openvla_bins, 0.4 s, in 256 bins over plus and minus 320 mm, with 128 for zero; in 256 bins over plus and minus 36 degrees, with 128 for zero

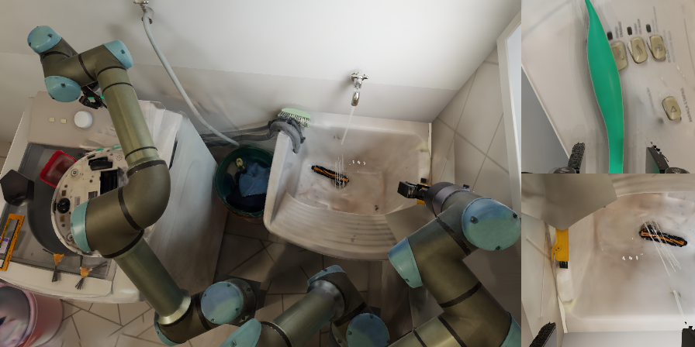R 410 37 778, 18 -14 97, -97 -16 16, 88. L -528 -254 1099, 11 31 94, -58 79 -19, 46. Camera 1391, -10 -35 -93

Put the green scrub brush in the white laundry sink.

128 128 128 128 128 128 255 128 129 130 128 128 127 134
